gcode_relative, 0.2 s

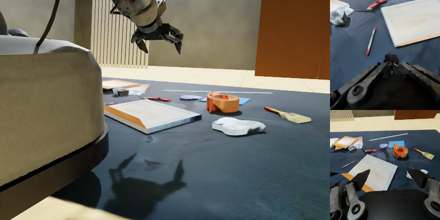R 298 -224 236, 80 9 -59, 11 -99 0, 101. L 339 154 51, 53 -42 -73, -63 -77 -1, 0. Camera -383 -567 265, 86 43 -26, 44 -90 0

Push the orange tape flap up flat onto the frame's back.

T2 G91 G1 X-19.8 Y-13.4 Z-3.2 A-0.4 B-0.6 C1.2 S0.0
